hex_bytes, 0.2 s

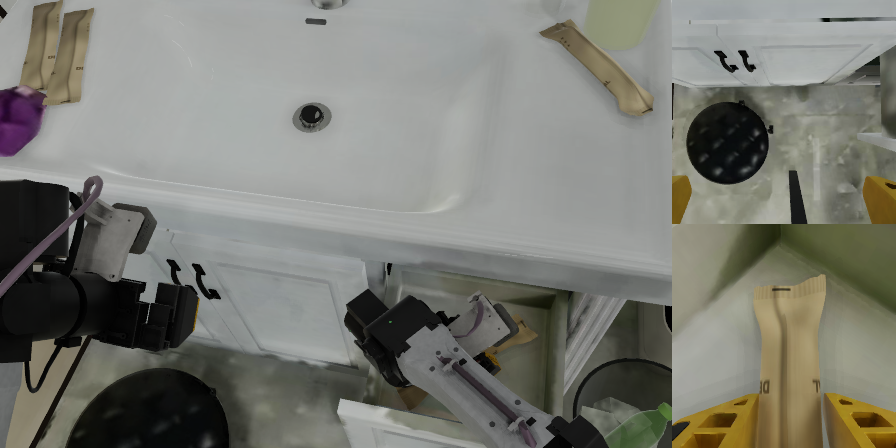R 109 854 319, 63 70 33, 46 1 -89, 32. L -279 571 284, 12 89 45, 97 0 -25, 94. Camera 588, -10 84 54, 99 12 0

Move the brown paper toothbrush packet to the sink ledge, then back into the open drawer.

80D8067EF80A809803B45800800800800800800000
